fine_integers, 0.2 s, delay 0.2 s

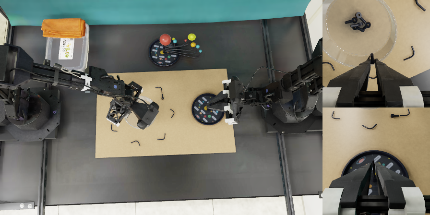R 6 -178 53, 2 86 -51, 100 -3 -1, 1. L -5 117 62, -1 -1 -100, -82 57 1, 4. Camera -303 -6 1066, 29 0 -96, -3 -100 -1
638,-17786,5327,-16181,-15619,-9124,69,-491,11731,6224,14508,-27725,-5,415

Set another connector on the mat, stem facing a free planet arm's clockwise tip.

638,-17788,5328,-16201,-15627,-9111,0,-1154,17585,4420,3223,-31131,133,0
